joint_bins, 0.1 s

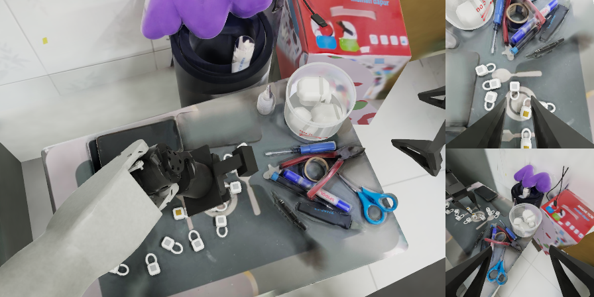R joints 41 -28 -25 134 -17 -36 37, 363 -319 199, 71 44 -55, 53 -85 0, 89. L joints 45 40 -79 -103 12 35 47, 429 -29 53, -9 -50 -86, -98 19 -1, 37. Camera 175 94 984, 32 -15 -93, -43 -90 0

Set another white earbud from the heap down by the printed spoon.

128 128 128 128 128 128 128 252 129 133 128 127 127 123 130 108
